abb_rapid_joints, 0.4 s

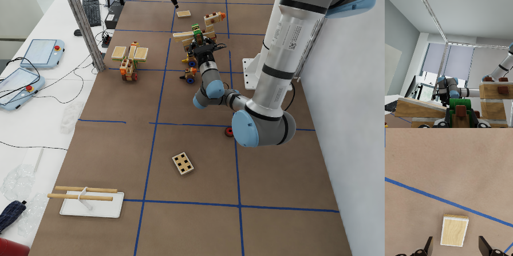R joints 66 -64 73 -104 130 -7, 578 -590 91, -33 -13 -93, 38 -93 -1, 77. L joints -28 -114 -80 -222 -89 -32, 399 125 325, 25 -95 21, -95 -21 21, 32. Camera 385 1124 1007, 2 -57 -82, -100 -4 0
T_ROB_R: MoveAbsJ [65.9,-64.0,72.9,-103.5,129.9,-7.3], vmax, fine, tool0;
T_ROB_R: g_MoveTo 77.1;
T_ROB_L: MoveAbsJ [-28.1,-113.5,-80.2,-222.1,-88.8,-31.8], vmax, fine, tool0;
T_ROB_L: g_MoveTo 31.7;

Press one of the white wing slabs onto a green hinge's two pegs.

T_ROB_R: MoveAbsJ [66.2,-62.9,67.7,-101.6,131.7,-2.4], vmax, fine, tool0;
T_ROB_R: g_MoveTo 77.7;
T_ROB_L: MoveAbsJ [-28.6,-116.3,-77.8,-224.8,-90.7,-30.7], vmax, fine, tool0;
T_ROB_L: g_MoveTo 0.0;
